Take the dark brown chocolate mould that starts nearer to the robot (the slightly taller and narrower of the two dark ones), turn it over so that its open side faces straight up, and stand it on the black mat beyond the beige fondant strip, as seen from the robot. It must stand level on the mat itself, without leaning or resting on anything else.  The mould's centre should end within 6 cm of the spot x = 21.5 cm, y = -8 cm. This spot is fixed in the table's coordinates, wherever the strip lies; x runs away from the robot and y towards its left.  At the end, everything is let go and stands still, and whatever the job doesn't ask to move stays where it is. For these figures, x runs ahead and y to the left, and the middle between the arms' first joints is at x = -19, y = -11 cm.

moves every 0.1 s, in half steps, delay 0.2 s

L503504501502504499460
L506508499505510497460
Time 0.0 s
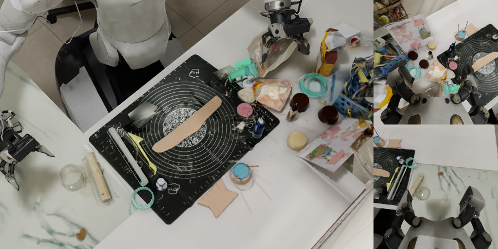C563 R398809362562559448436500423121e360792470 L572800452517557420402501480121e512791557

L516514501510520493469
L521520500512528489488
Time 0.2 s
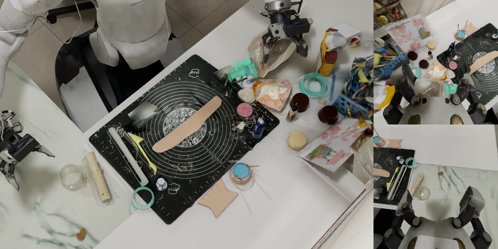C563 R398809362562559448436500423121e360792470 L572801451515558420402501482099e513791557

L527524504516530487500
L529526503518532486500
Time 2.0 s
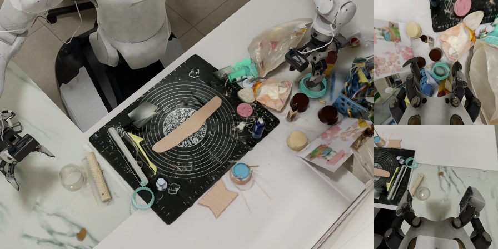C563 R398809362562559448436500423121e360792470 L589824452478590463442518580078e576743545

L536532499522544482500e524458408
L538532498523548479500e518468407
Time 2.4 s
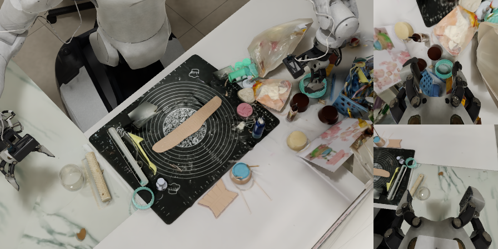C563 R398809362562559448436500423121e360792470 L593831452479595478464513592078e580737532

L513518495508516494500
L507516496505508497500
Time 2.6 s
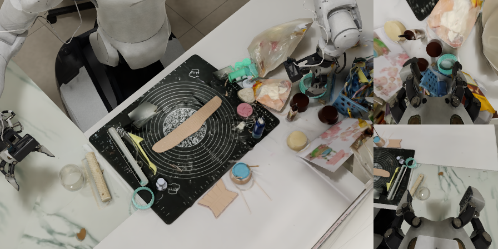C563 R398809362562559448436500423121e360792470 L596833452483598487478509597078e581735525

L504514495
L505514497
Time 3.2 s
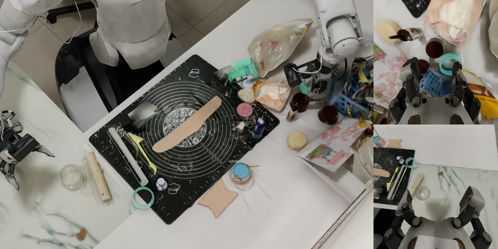C563 R398809362562559448436500423121e360792470 L597838451484598491483506598078e581735518

hold
hold
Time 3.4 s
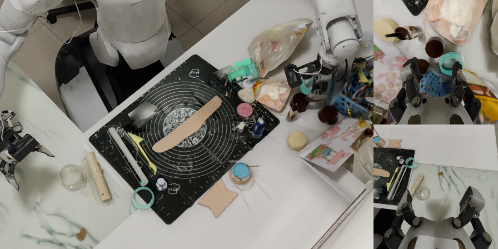C563 R398809362562559448436500423121e360792470 L598838451484598491483506598078e581734517

hold
hold
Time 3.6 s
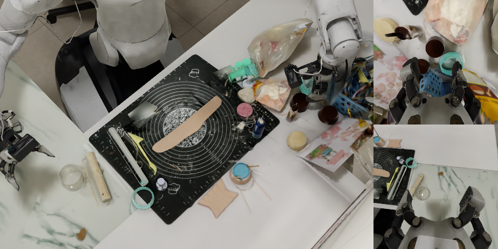C563 R398809362562559448436500423121e360792470 L598838451484598491483506598078e581734517

L497510499
L495520498
L492534498500498500500
L492540498498496501500
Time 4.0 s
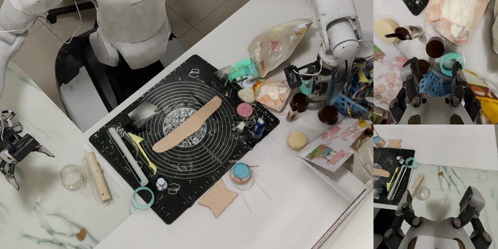C563 R398809362562559448436500423121e360792470 L598840450484598491483506598078e580735516

L493530499
L494524501e498498483
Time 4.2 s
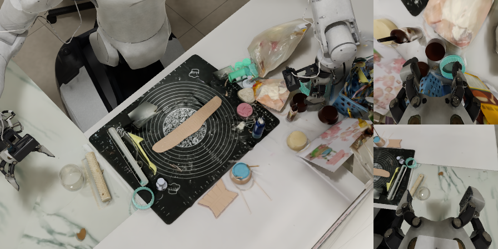C563 R398809362562559448436500423121e360792470 L597843450484598490482507598078e580736515

L495522496e499496480
L500520500503500496500
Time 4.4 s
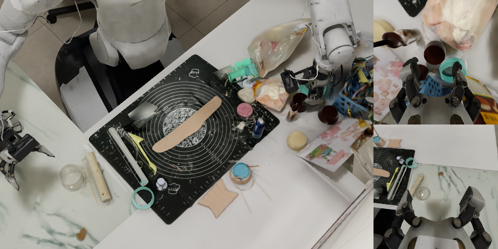C563 R398809362562559448436500423121e360792470 L596846450484598490481507598078e580738514

L500516500
L496516500
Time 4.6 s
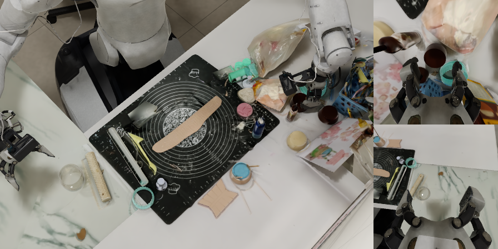C563 R398809362562559448436500423121e360792470 L595848449484598490481507598078e580738512

L497514499
L497512499
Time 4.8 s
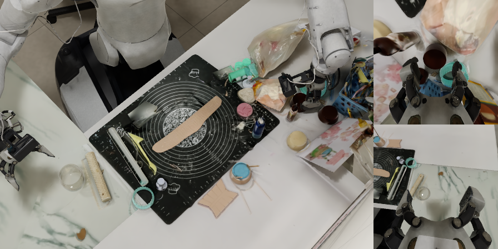C563 R398809362562559448436500423121e360792470 L595850450485598490481507598078e579738511

L497512499
L496512497e499494485
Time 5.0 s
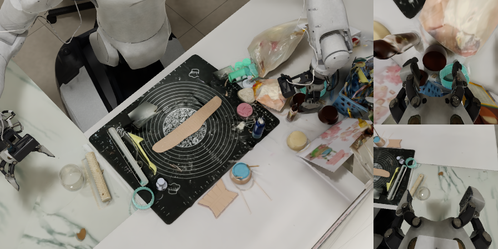C563 R398809362562559448436500423121e360792470 L595851449485598490481507598078e579739511

L499506498500498500460e500492487
L505500502502500499460
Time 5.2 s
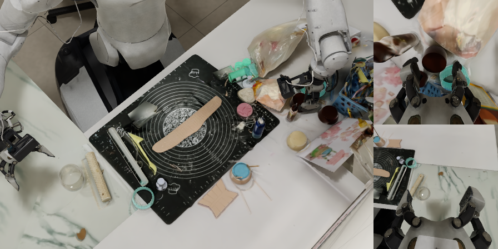C563 R398809362562559448436500423121e360792470 L594852449484598490481507598078e579739510

L504498500499500498460
L500500500500500500460
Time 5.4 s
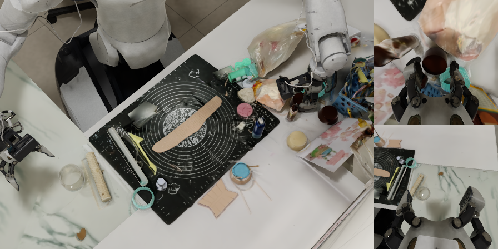C563 R398809362562559448436500423121e360792470 L594853449484598490480507598062e579739509

L500500500500500500460
L500500500500500500460
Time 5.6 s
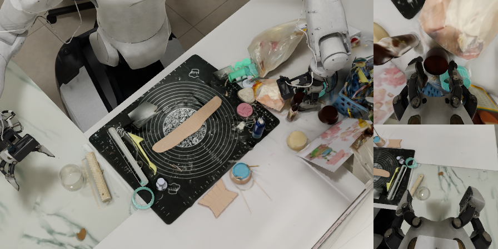C563 R398809362562559448436500423121e360792470 L594853449485598490481507598058e579738509

hold
hold
